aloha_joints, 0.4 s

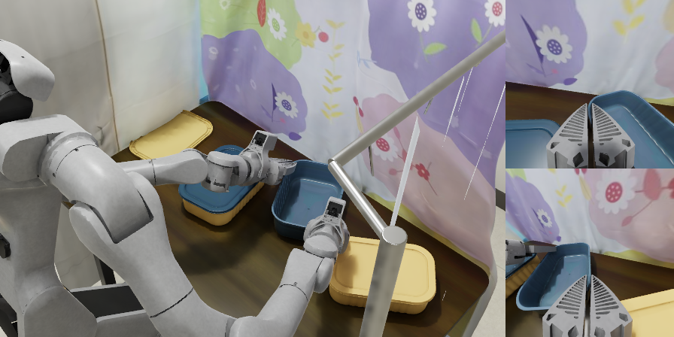R joints -71 -48 -23 -96 46 -20 8, 601 -196 69, 73 42 -54, 44 -89 -10, 8. L joints 60 -9 27 -75 -21 21 39, 673 17 67, 83 7 -55, 14 -99 9, 8. Camera -289 -806 1255, 51 51 -69, 71 -70 0
[1.043, -0.159, 0.472, -1.301, -0.370, 0.371, 0.680, 0.07, -1.235, -0.833, -0.395, -1.676, 0.798, -0.352, 0.134, 0.06]

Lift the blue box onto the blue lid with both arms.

[1.073, -0.150, 0.460, -1.514, -0.386, 0.547, 0.737, 0.00, -1.275, -0.899, -0.311, -1.844, 0.890, -0.463, 0.065, 0.00]
